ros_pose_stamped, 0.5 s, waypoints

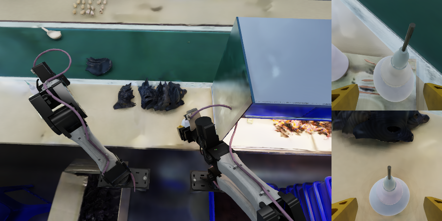R 228 -76 49, 69 34 -64, 45 -90 0, 67. L 412 582 54, 49 55 -68, 75 -66 0, 67. Camera -82 13 810, 44 2 -90, 4 -100 0
right_pose: {position: {x: 0.2284, y: -0.0764, z: 0.0494}, orientation: {x: -0.880, y: -0.208, z: -0.416, w: 0.096}}
right_gripper: {position: 0.0671}
left_pose: {position: {x: 0.4119, y: 0.5819, z: 0.0540}, orientation: {x: -0.834, y: -0.377, z: -0.367, w: 0.165}}
left_gripper: {position: 0.0669}

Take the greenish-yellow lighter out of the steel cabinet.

right_pose: {position: {x: 0.1484, y: -0.0934, z: 0.1076}, orientation: {x: -0.898, y: -0.182, z: -0.376, w: 0.138}}
right_gripper: {position: 0.0679}
left_pose: {position: {x: 0.3688, y: 0.4947, z: 0.0974}, orientation: {x: -0.864, y: -0.306, z: -0.377, w: 0.137}}
left_gripper: {position: 0.0678}
